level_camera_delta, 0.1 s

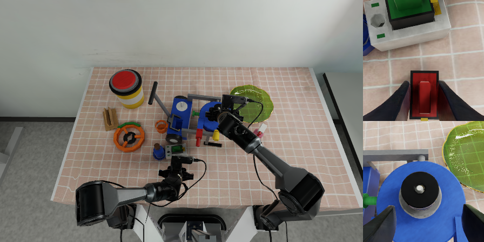R 157 725 421, 8 76 64, 99 2 -14, 67. L -35 885 222, 6 87 50, 99 0 -12, 26. Camera 947, -2 88 47, 100 2 0

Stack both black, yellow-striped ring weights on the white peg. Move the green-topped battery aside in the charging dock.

R490506509499497501501 L500491495500499500499
